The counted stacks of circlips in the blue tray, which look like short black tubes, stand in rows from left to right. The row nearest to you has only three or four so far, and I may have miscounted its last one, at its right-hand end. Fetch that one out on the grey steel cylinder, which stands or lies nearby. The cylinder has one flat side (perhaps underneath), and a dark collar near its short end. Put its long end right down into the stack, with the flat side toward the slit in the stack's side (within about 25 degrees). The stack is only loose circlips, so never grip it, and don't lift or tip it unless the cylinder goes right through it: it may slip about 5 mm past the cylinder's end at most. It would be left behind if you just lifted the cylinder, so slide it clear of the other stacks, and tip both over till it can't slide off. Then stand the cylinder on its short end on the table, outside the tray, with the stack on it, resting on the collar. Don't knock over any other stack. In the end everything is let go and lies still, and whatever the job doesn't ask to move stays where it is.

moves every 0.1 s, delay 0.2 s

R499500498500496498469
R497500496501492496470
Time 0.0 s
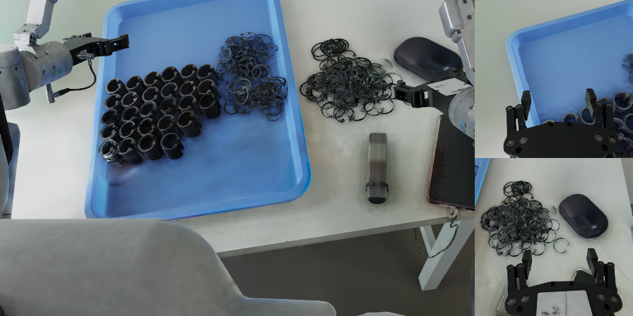C558 R549652364488558581599500514070e538640239 L416648408522555581597498475070e384642285

R496502493501487493481
R495503491500484492495
R497503490500484491500
R497503490500484491500
R496504490500483491500
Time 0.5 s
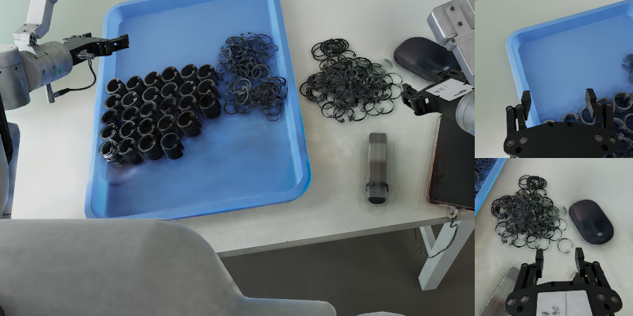C558 R547651362478557579593489534040e546635236 L416648408522555581597498475070e384642285

R496503491500483491500
R497504491500484491500
R497503492501484491500
R496503491500483491500
R496503490500483490500
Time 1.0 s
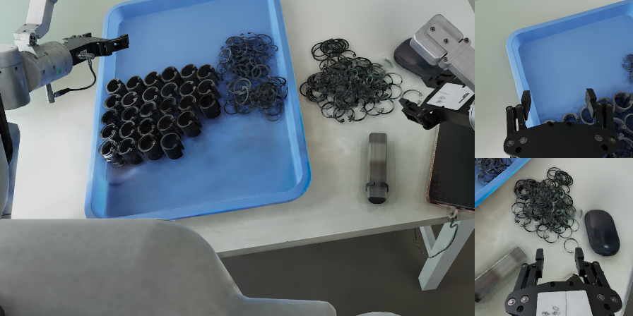C558 R544652358463560571576474560040e557627234 L416648408522555581597498475070e384642285

R496502491501483490500
R496502491501483491500
R496501492501484491500
R496501492501484491500e519477505
R495501491501483491500e520474506
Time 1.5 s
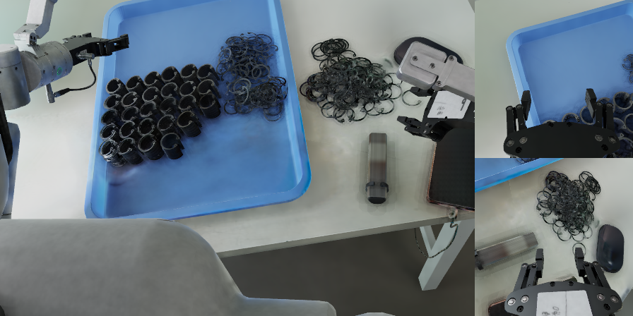C558 R541653353453566559548462579040e565619235 L416648408522555581597498475070e384642285

R497502490500483491500
R495502490500483491500
R496501491501484491500
R495501491502484491500e515472508
R495502491502483491500e516468509
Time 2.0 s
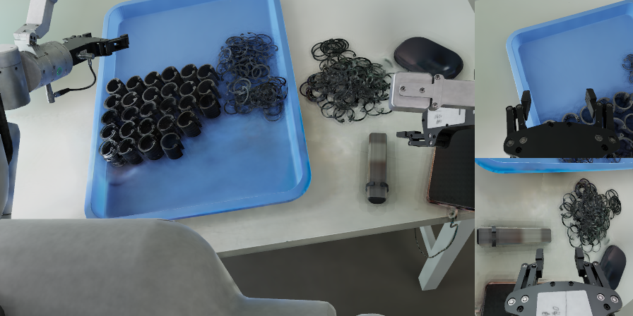C558 R538653348448573545514456588040e572609239 L416648408522555581597498475070e384642285

R497503489500483490500
R496502491500483491500
R495501492502483491500
R496501493502484491500e507483511
R495501491501483492500e507482511
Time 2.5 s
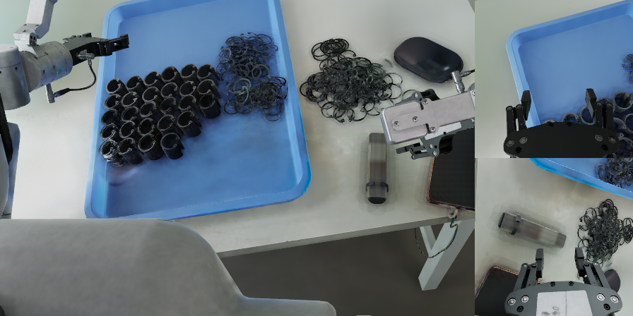C558 R535655343448580530479454586040e577601244 L416648408522555581597498475070e384642285

R496500492501483491500
R496501493502483491500
R493501493502483492500e501496511
R493502493502483492500e502494511
R496501493502483491500
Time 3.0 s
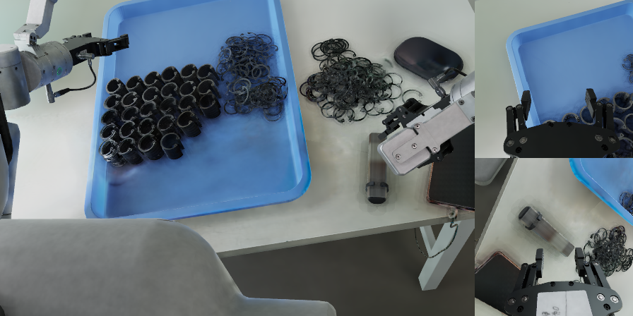C558 R533656338454587517447458573040e578598249 L416648408522555581597498475070e384642285

R495502493502483491500
R493502494502483492500
R493503494501483492500e501496513
R494503494501483492500e502492513
R496503494502483491500
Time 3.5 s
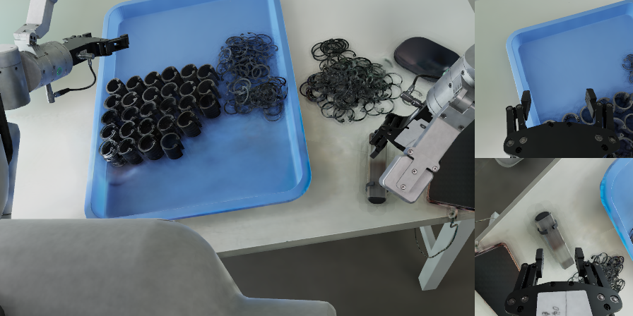C558 R530658334465594506421467551040e578598254 L416648408522555581597498475070e384642285

R495505494502483491500
R495503496501490495500
R497503498501494498500
R499506498501495498500e502492504
R496507497500495498500e502491505
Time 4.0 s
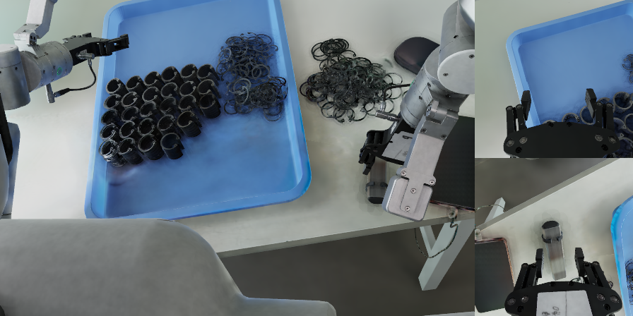C558 R528660331476597502407477529040e579595260 L416648408522555581597498475070e384642285

R500505497500495496500
R499505498501495497500
R497506497500494498500
R497505497500496499500e501493505
R498503499e502491503
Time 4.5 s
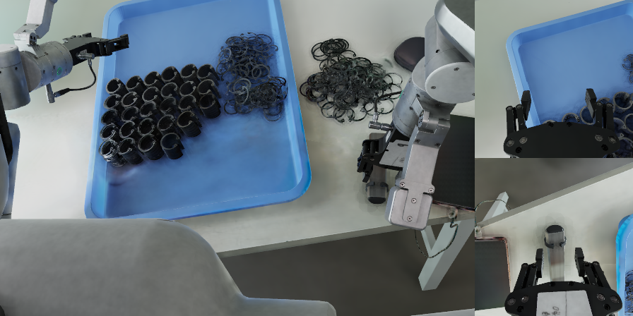C558 R528663330481598501404481520040e579593261 L416648408522555581597498475070e384642285

R502499500
hold
hold
hold
hold
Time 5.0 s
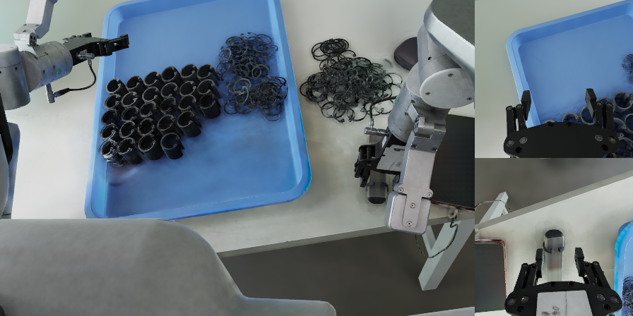C558 R527664329482598500403482517040e579592262 L416648408522555581597498475070e384642285

R500507500
R500514501
R498519499
R497518498
R498513497e500497504
R499511498e501494505
R502508501
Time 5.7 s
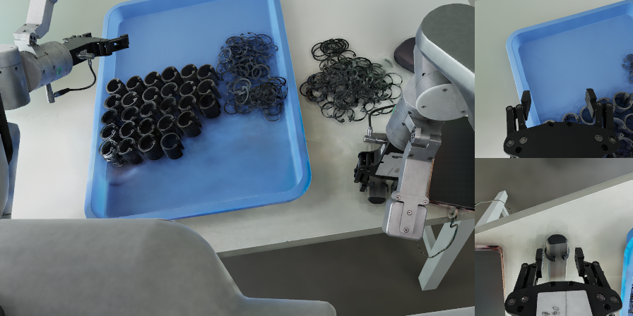C558 R527671330482598501403482517040e579594263 L416648408522555581597498475070e384642285

R501507500
R499506500
R498507499
R497508499
R497509498
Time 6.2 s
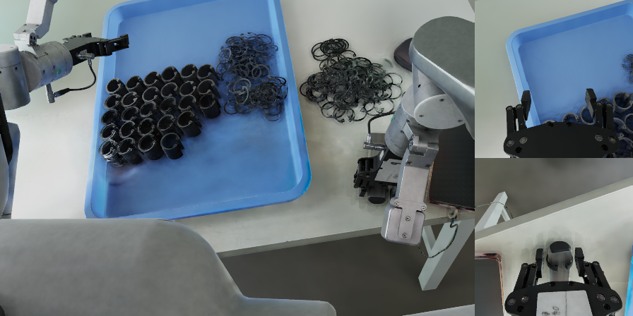C558 R527674330482598501403482517040e579593264 L416648408522555581597498475070e384642285

R498506498
R499503498499500500460e500496503
R499502499499500500460e500496503
R501500501500500500473
R501500501500500500472
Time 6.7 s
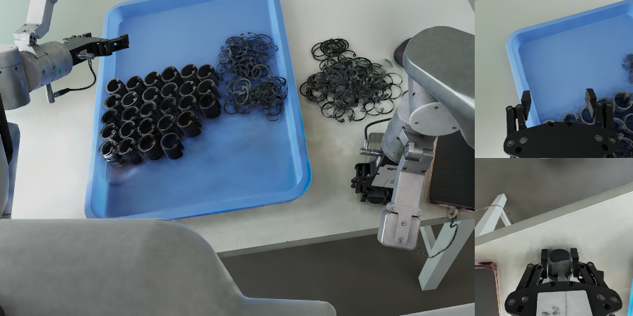C558 R526677329482598500403482517028e578593264 L416648408522555581597498475070e384642285

R501500500500500500472
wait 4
R494489500 L500501497499502499500
R488479501 L500501495499503499500
R478476505499503502490 L497501494498504499500
R471478506498505505490 L499502493498505498500
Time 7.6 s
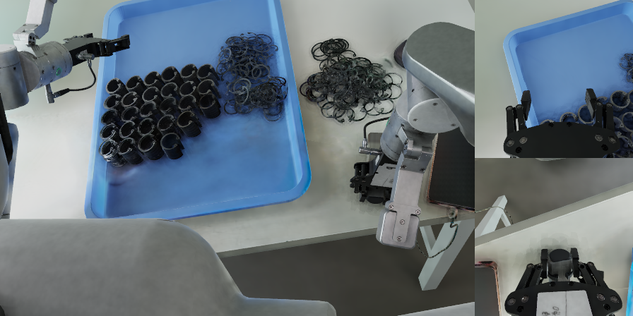C558 R525674329482598499403482518028e578593265 L417648407524555580596497474070e383641284

R467480506498505506490 L497501494498504499500
R480488505499503503490 L498501496
R479489506498504504490e498492514 L498501496499503499500e485495500
R471486506496508507490e497491517 L500501494498505498500e480493500
R473485507497507507490 L496502495498504500500
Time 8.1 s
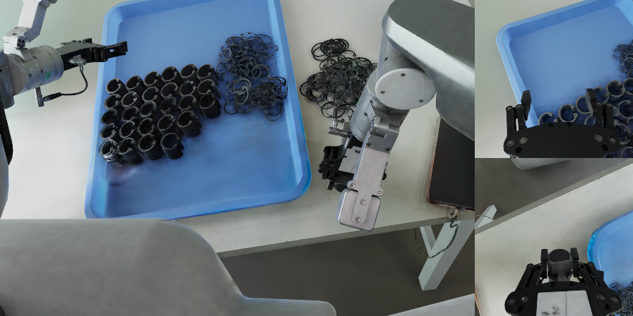C558 R512666330474597496407476527028e577593270 L417648404531557576594493467070e378640284

R473486507496508508490 L498502494498504499500
R469485508494510509490 L499502492497506498500
R477488508496507507490 L497502494498504499500
R478489508496507507490e497493512 L495503494498503499500
R471486509494510509490e496492513 L499503491497506498500e478489499
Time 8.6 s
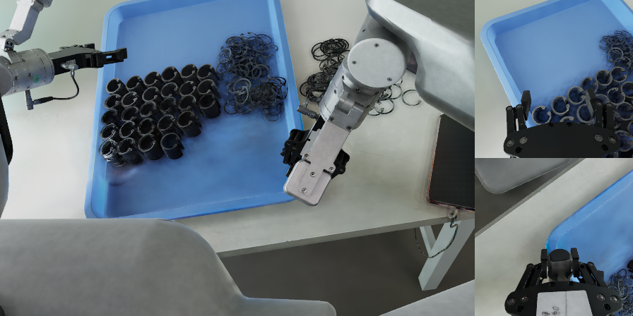C558 R498659333460591492416467544028e575591277 L417649401540559571590489459070e370637284

R480490508497507506490 L497502495498504499500e479489500
R479490508497507507490 L495503495499504500500
R472487509494510509490 L499502491498506498500
R478490507495507506490 L497503493498503499500
R478491507495507507490 L498503493498504499500
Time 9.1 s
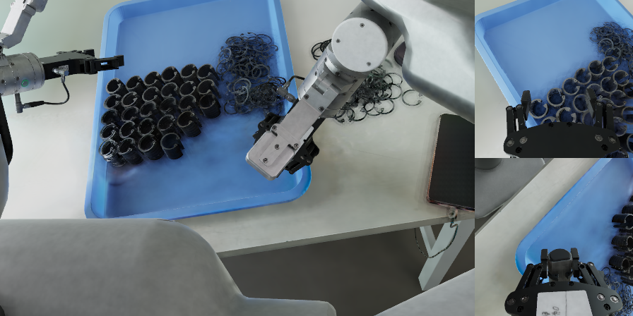C558 R486653336446584492430461560028e573590281 L417650397548559565586484451070e362633283

R471488510494510510490e495500510 L499502490497506498500e480485499
R479492507496507507490e496498508 L496502495498503499500e482486500
R481492508496507506490 L495503495498504500500
R472488512494511510490 L499503490497506498500
R480492507496506507490 L497502494499503499500
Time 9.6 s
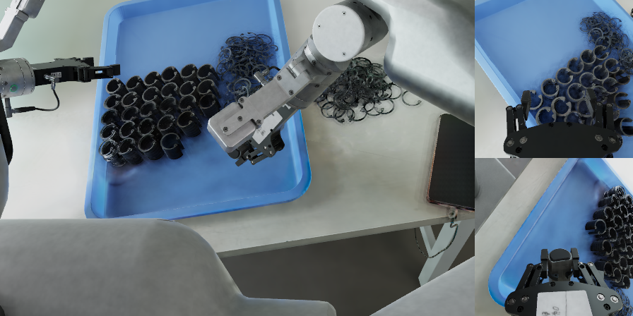C558 R474648340434575494445458573028e571591285 L416651393555560558581479445070e355628282

R481493507495506506490 L498502493499504499500
R474489512493511510490 L499503489497506498500e484485500
R470488513493512512490 L497503489496507498500e483482501
R472490513493512511490 L496503490497507498500
R473491513493512511490 L497503491497506498500
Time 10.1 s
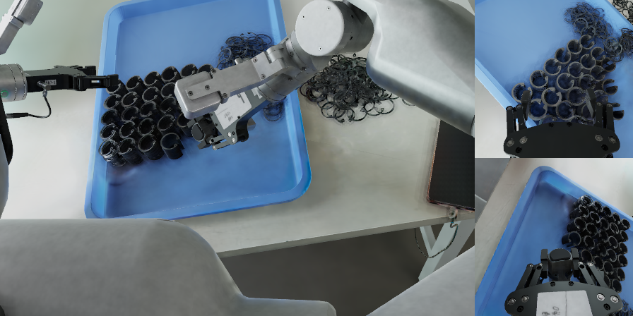C558 R462643346422563499467460585028e568595288 L416651388563560549574473438070e349623282

R474491513492512512490 L497503490497507498500
R477492513492512512490e490521500 L498502490497507498500
R478493513492512512490e490522499 L496503491497506498500
R479494512492512512490 L497502491497507498500
R482495512492512511490 L497503492497507498500
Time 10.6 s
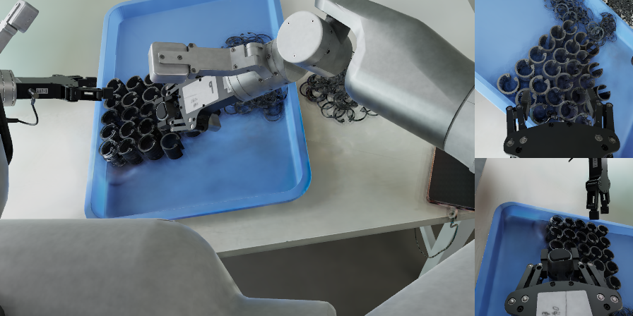C558 R449638353412546511496468595028e564602290 L416652382572559537564466431070e345617283

R483495512492512512490 L497502493498506498500
R484496512492512512490 L497503492497506498500
R490499505495506507490 L498502496498504499500
R491500504496505506490 L498501497499503499500
R490498508496507507490 L499500495499504498500
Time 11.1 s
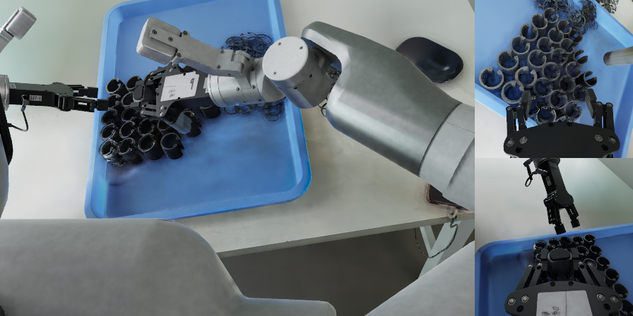C558 R441636360408530526522483596028e560611288 L415654377578558525553460426070e343614285

R489500505496506507490 L498502495499503499500
R493500503497504505490 L498501497499502500500
R494501502498503503490 L499501498499502500500
R493501503498503503490 L499500499
R492502502498502503490 L499500498499502499500
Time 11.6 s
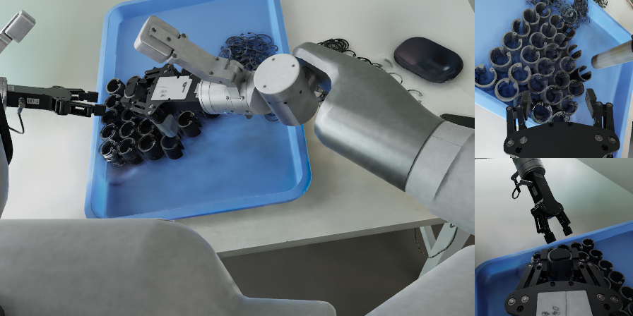C558 R438636363409523533532491594028e557615287 L415654375580556519548457424070e342612286

R493502502498502503490 L499500497
R494502502499502502490
R496501501
R497499500e497505498
R498499499e497505498
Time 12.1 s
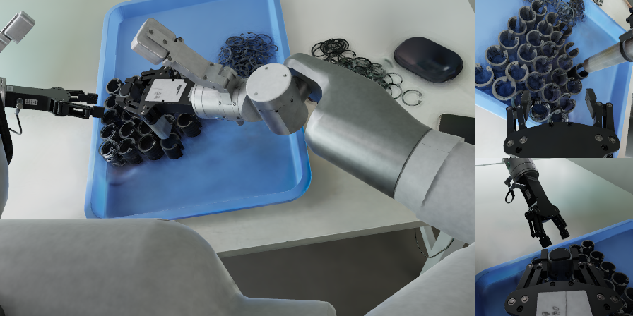C558 R435637364409521537536495593028e555618287 L414654374581556517546456423070e342612287

R498499499
R498499499
R498499499
hold
hold
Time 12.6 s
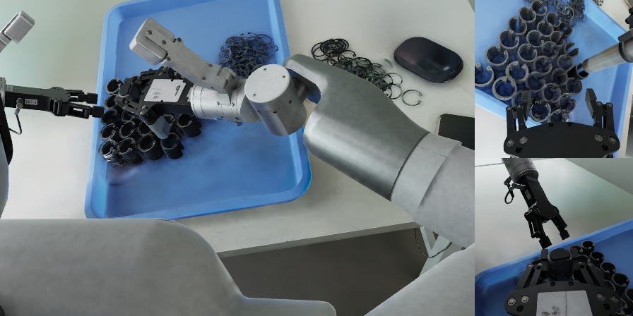C558 R435637364409521537537495593028e554619287 L414654374581556517546456423070e342612287

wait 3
R502503499
R503506498
R504508498501500501490
R504509498
R504510498
R503508498
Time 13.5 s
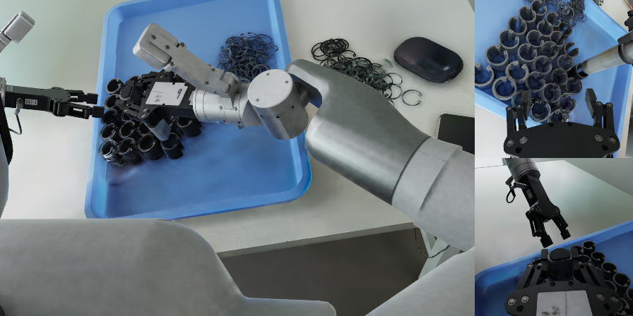C558 R435639364409519537536494593028e554620286 L414654374581556517546456423070e342612286

R503507498
R502505499
R501503500
hold
hold
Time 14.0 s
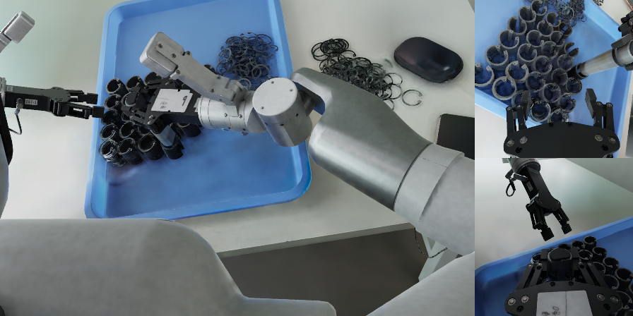C558 R436641363409519537536494593028e554620285 L414654374581556517546456423070e342612286

hold
R501503499501499500490
R501506499
R500506500
R497503499
R496500499
R496501500
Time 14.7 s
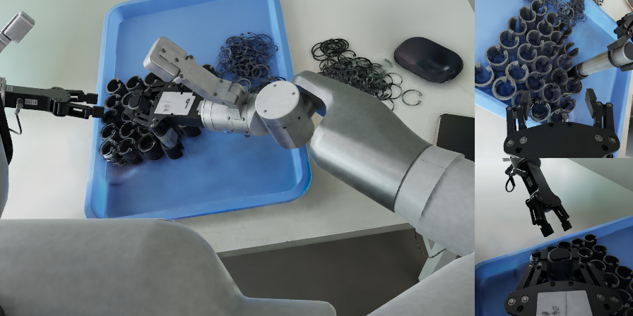C558 R436643363409519536536494593028e554621285 L414654374581556517546456423070e342612286

R500502501500500502490
R503502500501500504490
R507504499500501506490
R510504499500501508490
R514507499501500511490
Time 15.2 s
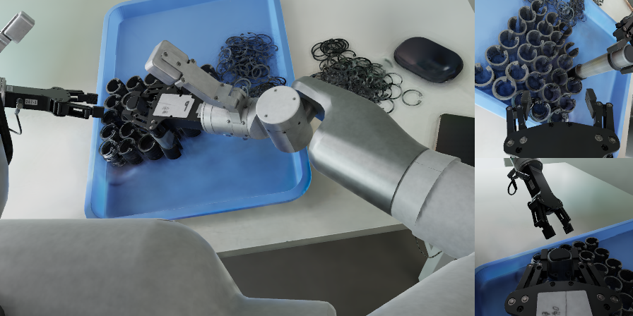C558 R436643363408515536535494593028e553622284 L414654374581556517546456423070e342612286

R516508500501500512490
R510508501499501507490
R503508501
R500507500
R500507500
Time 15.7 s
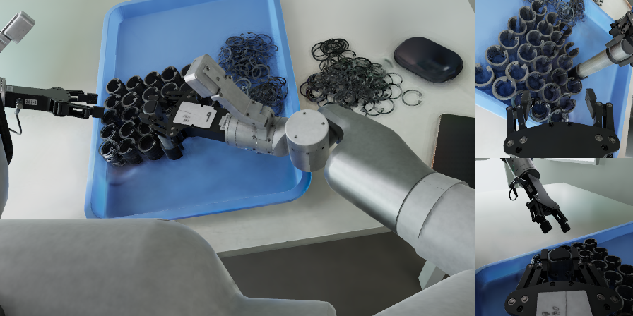C558 R441646362407500536536499593028e553625280 L414654374581556517546456423070e342612286

R499507500
R499507500
R499507500
R499506499
R499506499
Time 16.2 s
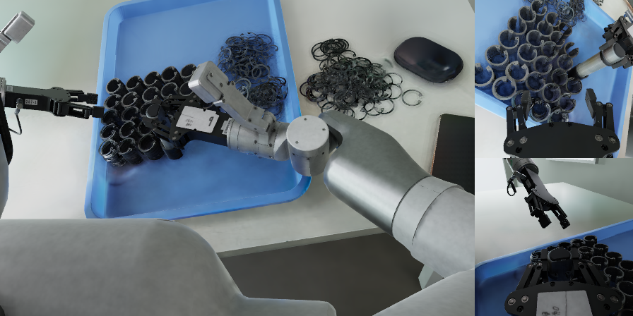C558 R441650362407499536536499593028e551626280 L414654374581556517546456423070e342612286

R500504499
R500503499
R500503499e498504497
R500503499e498504497
R500503500
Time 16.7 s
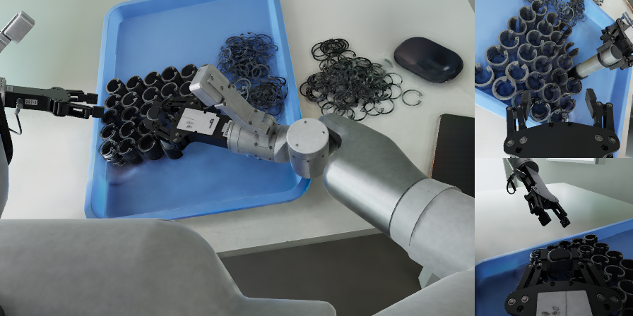C558 R441651362407499536536499593028e550627280 L414654374581556517546456423070e342612286

R500503500
R500503499
R500503499
R500503499
R500503500
R500503500
R500502499
R501502499
R501502499
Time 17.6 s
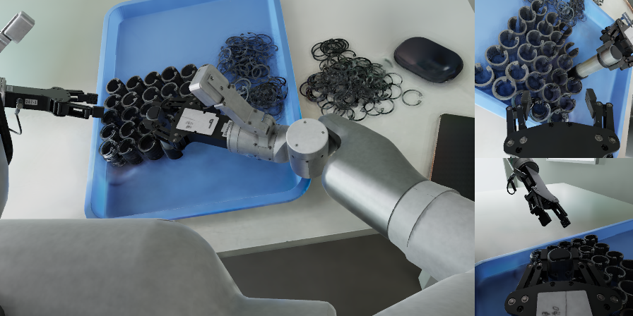C558 R441651362407499536536499593028e550628279 L414654374581556517546456423070e342612286

R501500500
R501497500
R504497499
R507498499
R514498498
R520498498
R523498498
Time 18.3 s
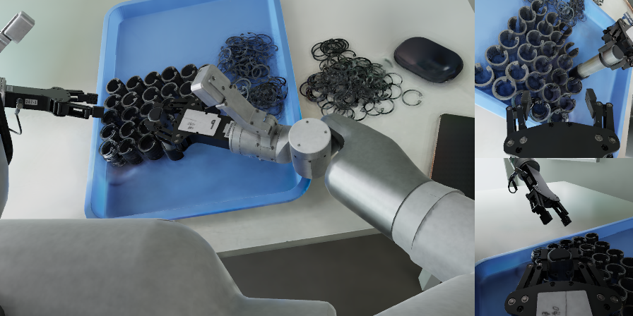C558 R443651361407500536536500593028e551627278 L414654374581556517546456423070e342612286

R524498498
R524498497
R523498497
R523498497
R523498497
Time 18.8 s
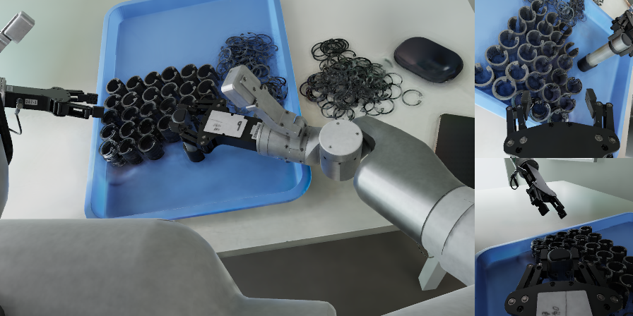C558 R453651359407499536536500593028e557624274 L414654374581556517546456423070e342612286

R523498498e508497488
R523498498e507497488
R521498498
R519498498
R515498499
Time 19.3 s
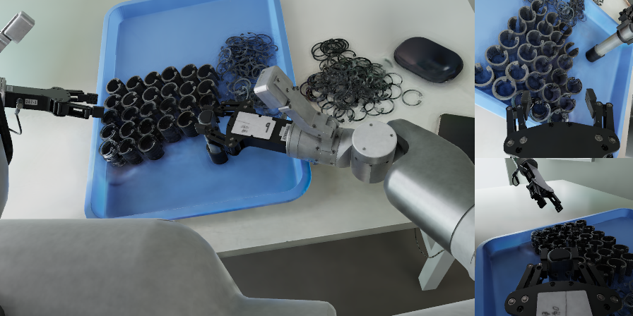C558 R464651357407499536536500593028e561622269 L414654374581556517546456423070e342612286

R509498500
R508498501
R509498500
R510498500
R509498500
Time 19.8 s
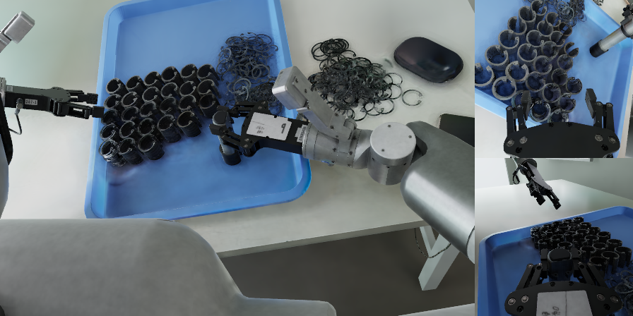C558 R469651356407500536536500593028e564620267 L414654374581556517546456423070e342612286

R509498501
R509498501
R506498501
R503498502
R502498502
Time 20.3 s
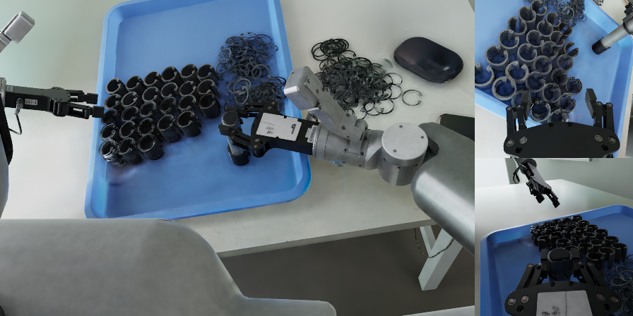C558 R472651355407500536536500593028e565619266 L414654374581556517546456423070e342612286

R502498502
R502498502
R502498502
R502498501
R501499501
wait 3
